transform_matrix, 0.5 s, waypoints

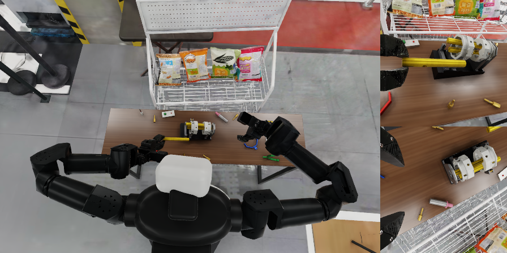R 426 -263 188, 33 31 -89, 89 -41 18, 80. L 359 143 150, 60 -35 -72, -76 4 -65, 17. Camera 4 -26 1327, 35 2 -94, 5 -100 -1
right matrix: 0.306 0.894 0.327 0.426 0.858 -0.408 0.312 -0.263 0.413 0.184 -0.892 0.188; gripper: 0.080
left matrix: -0.251 -0.763 0.595 0.359 -0.937 0.038 -0.347 0.143 0.242 -0.645 -0.725 0.150; gripper: 0.017

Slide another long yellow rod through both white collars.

left matrix: -0.302 -0.694 0.654 0.398 -0.935 0.083 -0.344 0.166 0.184 -0.715 -0.674 0.146; gripper: 0.000
